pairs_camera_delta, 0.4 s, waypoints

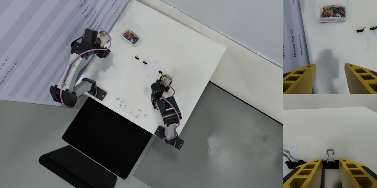R 182 -117 1220, 50 -75 43, 85 52 -7, 28. L -225 -280 1070, 31 -26 91, 76 64 -8, 49. Camera 1213, 0 -13 -99

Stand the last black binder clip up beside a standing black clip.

R: position x=+3 y=+0 z=-1 rotation rx=+0.1 ry=+0.4 rz=+0.4 grip=-2 | L: position x=+1 y=+2 z=+0 rotation rx=-0.3 ry=-0.2 rz=+0.9 grip=+1
